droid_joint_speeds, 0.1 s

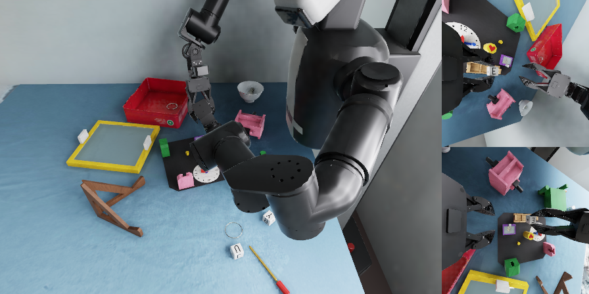R joints -134 -39 158 -113 -58 1 37, 375 -153 67, -12 39 -91, 96 29 0, 44. L joints 94 123 76 -127 93 29 1, 326 -22 73, 7 -75 -65, -88 -35 31, 28. Camera 315 703 724, -1 -73 -68, -100 1 0

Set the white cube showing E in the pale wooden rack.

[0.00, 0.00, 0.00, 0.00, 0.00, 0.00, 0.00, 0.52, -0.02, 0.10, -0.02, -0.08, -0.11, 0.02, 0.23, 1.00]
